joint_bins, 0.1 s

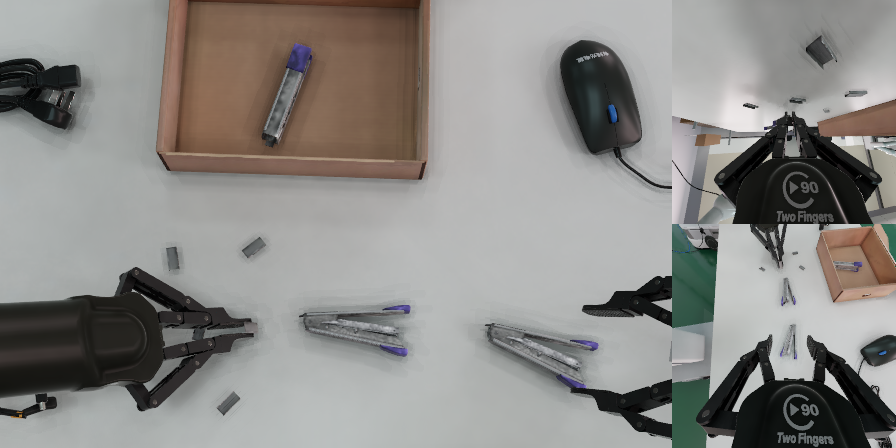R joints 77 -31 -46 66 -69 -84 9, 383 -193 107, 14 66 -74, 98 -21 0, 60. L joints -86 44 99 -53 27 55 -160, 414 92 20, 15 -74 -65, 98 18 3, 8. Camera 299 -2 847, 25 1 -97, 0 -100 -1

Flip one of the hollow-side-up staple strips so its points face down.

128 128 128 128 128 128 128 155 132 130 126 133 127 129 133 9
